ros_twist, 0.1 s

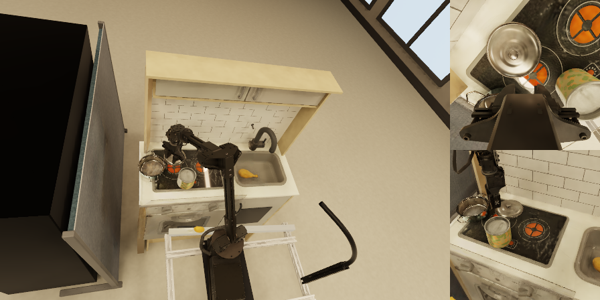R 345 159 130, -2 0 -100, -66 -75 1, 29. Camera -218 234 968, 57 -27 -78, -11 -96 25

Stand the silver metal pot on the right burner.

twist: {linear: {x: -0.094, y: 0.064, z: -0.045}, angular: {x: -0.04, y: 0.06, z: 0.42}}
gripper: {position: 0.030}
